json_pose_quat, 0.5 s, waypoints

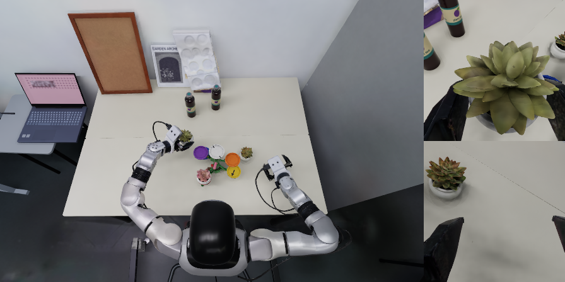R 338 -251 142, 83 12 -54, 37 -85 38, 82. L 420 129 184, 59 -68 -43, -75 -66 2, 59. Camera -9 14 1030, 44 1 -90, 3 -100 1
{"right": {"position": [0.338, -0.251, 0.142], "rotation": [0.078, 0.837, 0.266, 0.472], "gripper": 0.082}, "left": {"position": [0.420, 0.129, 0.184], "rotation": [0.227, 0.775, -0.341, 0.482], "gripper": 0.059}}

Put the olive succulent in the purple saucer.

{"left": {"position": [0.376, 0.090, 0.231], "rotation": [0.277, 0.730, -0.444, 0.438], "gripper": 0.019}}
